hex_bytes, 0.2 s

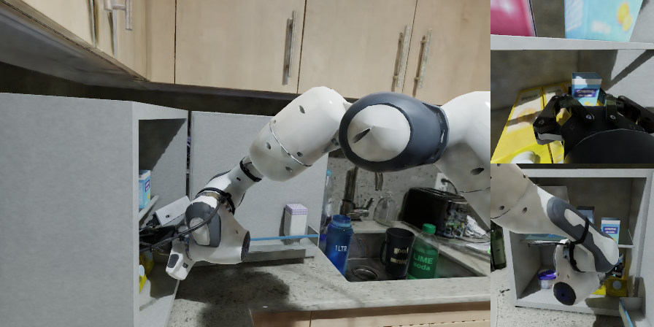R -300 340 690, -93 14 33, 33 0 94, 64. Camera 489, 1 17 99, 100 -6 0

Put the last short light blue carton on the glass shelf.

807802804800800800BA9
